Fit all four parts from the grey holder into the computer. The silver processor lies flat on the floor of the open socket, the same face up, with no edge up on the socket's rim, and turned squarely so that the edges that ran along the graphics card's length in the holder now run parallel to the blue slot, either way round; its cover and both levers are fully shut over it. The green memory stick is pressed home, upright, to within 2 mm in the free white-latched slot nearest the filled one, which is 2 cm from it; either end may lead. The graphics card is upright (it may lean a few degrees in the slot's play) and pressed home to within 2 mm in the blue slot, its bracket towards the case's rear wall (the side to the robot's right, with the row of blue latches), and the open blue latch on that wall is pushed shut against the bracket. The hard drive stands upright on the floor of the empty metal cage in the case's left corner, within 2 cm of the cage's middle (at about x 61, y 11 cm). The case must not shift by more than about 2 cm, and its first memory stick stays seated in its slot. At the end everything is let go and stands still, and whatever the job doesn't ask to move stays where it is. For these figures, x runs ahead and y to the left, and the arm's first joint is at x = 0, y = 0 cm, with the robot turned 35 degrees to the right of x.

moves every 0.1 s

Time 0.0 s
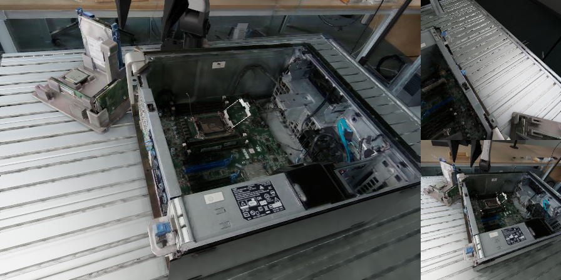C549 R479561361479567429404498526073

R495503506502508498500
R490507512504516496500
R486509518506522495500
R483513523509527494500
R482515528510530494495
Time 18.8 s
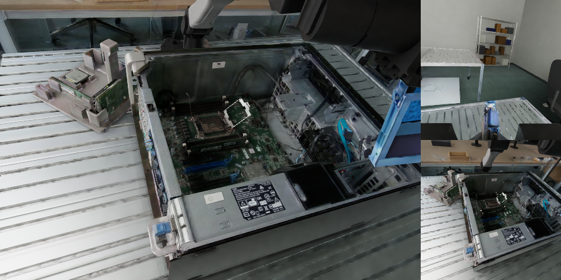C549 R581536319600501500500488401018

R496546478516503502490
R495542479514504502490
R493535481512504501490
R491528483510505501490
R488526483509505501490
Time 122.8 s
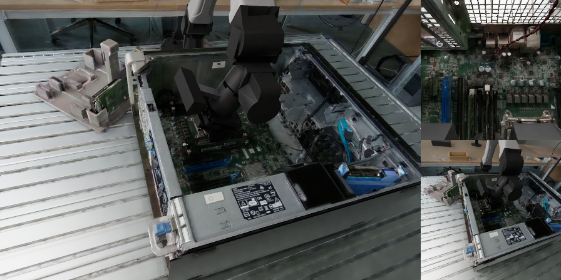C549 R517614348460591487468499595017

R502494500
R502494500
R502494500
R502491500
R502488500
R502466500
R502443500
R500424499497499498500
R496416502496498497500
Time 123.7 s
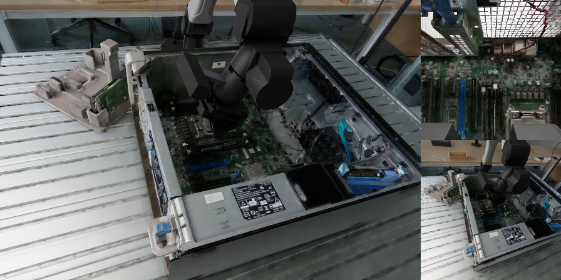C549 R518602345461591485467502594017

R484418511495496497500
R474422515494494496500
R461431518496490495507
R455438517497486495507
R456453517500484496509
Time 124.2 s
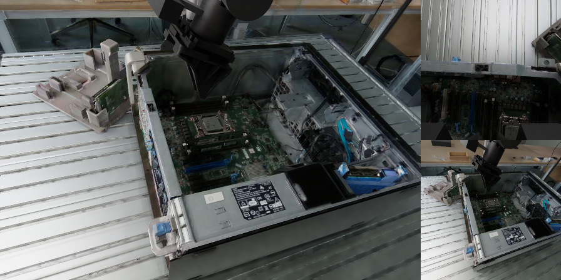C549 R504577347466591475461511592024

R461465518503482497500
R466474519505480497500
R482480516504484497500
R480483516502484497500
R476484518501484498500
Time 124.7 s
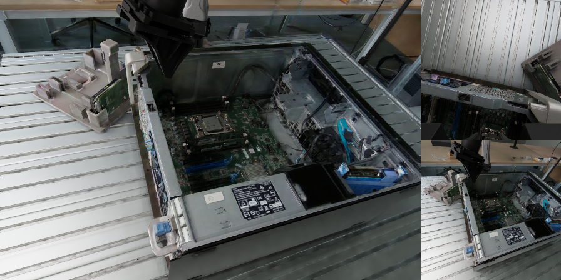C549 R489572350472593475447507585027

R469483519500482498500
R475484515499487498500
R475488514500486499506
R475491513501484499506
R469492514502482499500
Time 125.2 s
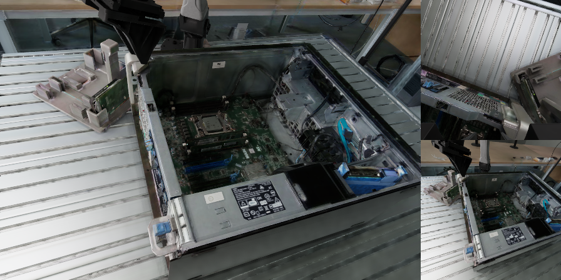C549 R477570356477594475435505576032

R476492511501487499500
R474492510500487500500
R474494510500484500500
R468495511501483501500
R474495508500487501500
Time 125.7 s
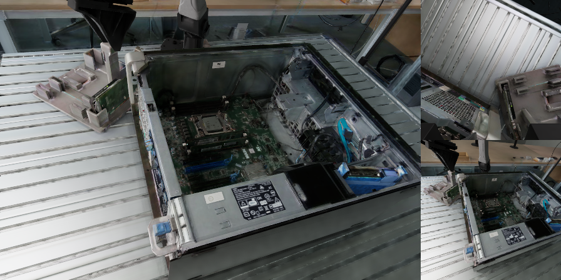C549 R463569362479594474425502567032

R474503507502486500505
R476514508505484498505
R477518507506485497500
R483527507508488495500
R492531506509490494500
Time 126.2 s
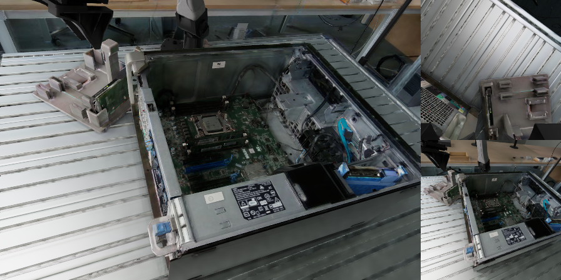C549 R453574366483596478417498556036

R500533504509491493500
R502528503508493493500
R503525502507495493500
R503522502506497494500
R504521503506498494500
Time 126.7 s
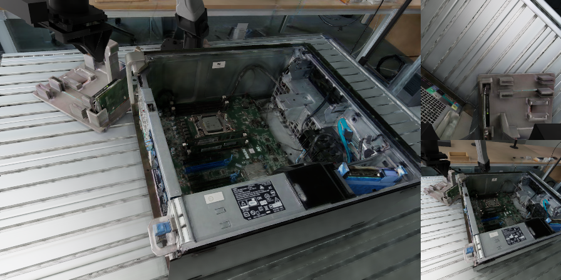C549 R453581368489598486413497549036

R505521503506498493500
R504519503505498494500
R505518504505498494500
R505517504505499494500
R504517503505499494500
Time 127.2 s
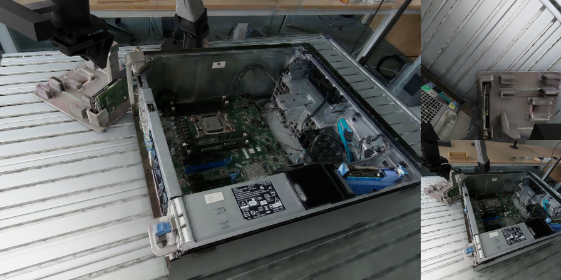C549 R453586368492599490412498547036

R504517503505499494500
R504514503504500495500
R504510503503500495500
R504508503502500496500
R504508503502500496500
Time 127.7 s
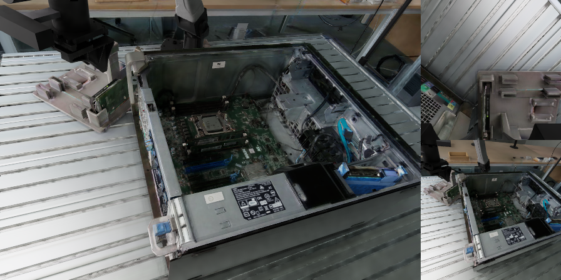C549 R454588368494600492412498547036

R504508503502500496500
R503507502502501496500
R502505502502501497500
R501502502
R502499502
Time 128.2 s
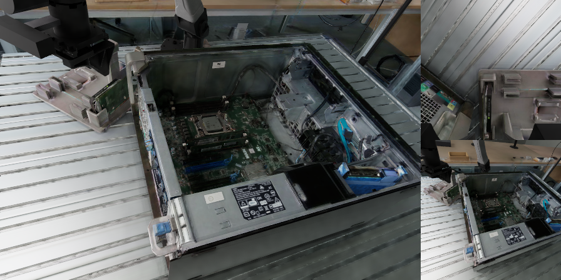C549 R454590369497600494412501547036

R502498502
R501498501
R500498500
hold
R499498499
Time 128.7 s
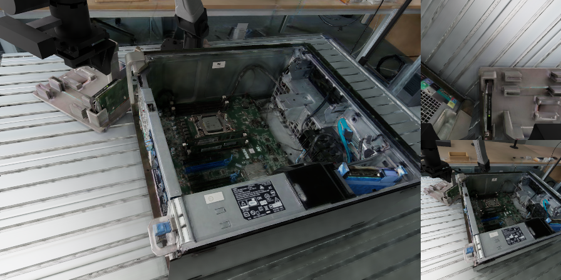C549 R455590369498600495412501547036

R499498499
R499498498
R499498498
R499498498
R499498498
R499498498
R499499499
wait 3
R501511500505501498500
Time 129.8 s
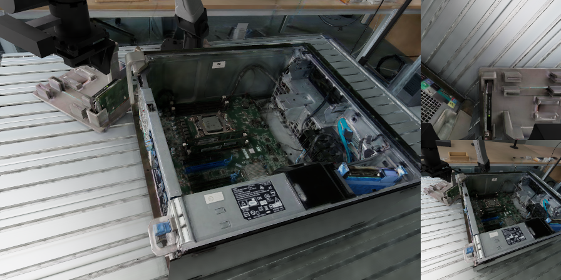C549 R455590369498600495412501547036

R501521500510501495500
R502522500510501495500
R504523503510501495495
R505517505509502496495
R504513504508502497500
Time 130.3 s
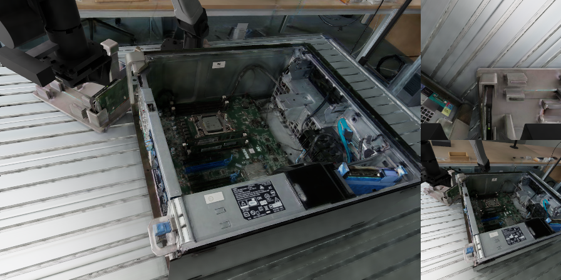C549 R455597369504600505412501548029

R503513503507501498500
R502512503505501498500
R502510503504500499500
R502510504504500499500
R503512504504500499500
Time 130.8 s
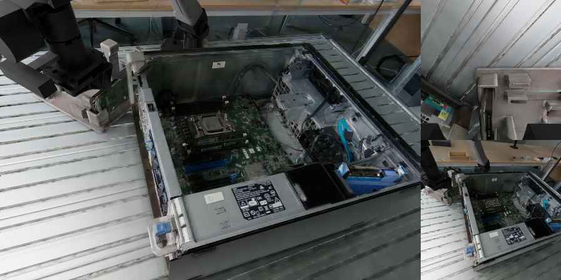C549 R455601369507599508413502549030

R503514504505500499500
R503513504504500499500
R503511504504500499500
R503509504503500500500
R503508504503500500500
R503508504503500500500
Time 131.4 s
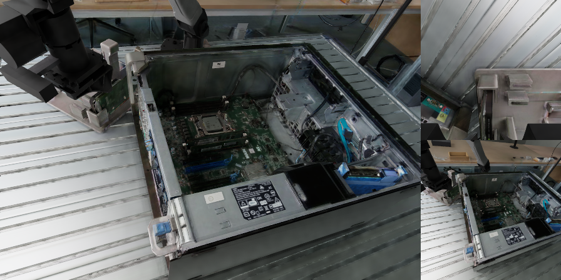C549 R455602369508599510413502549030

R503508505504500499500
R503507504503500500500
R501505502
R501503501
hold
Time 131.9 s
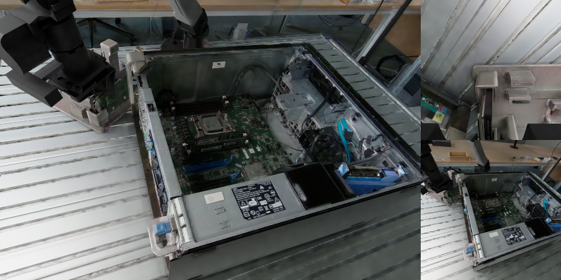C549 R456604371509599513413501549030

R499501498
R499501498
R499500498
hold
hold
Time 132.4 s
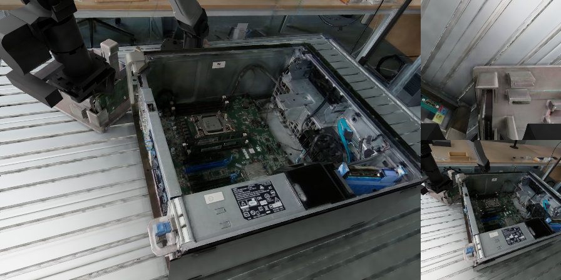C549 R456604371508599513413500549030

hold
R500502500500500500496
R501503502
R502504503500500500494
R502504503
hold
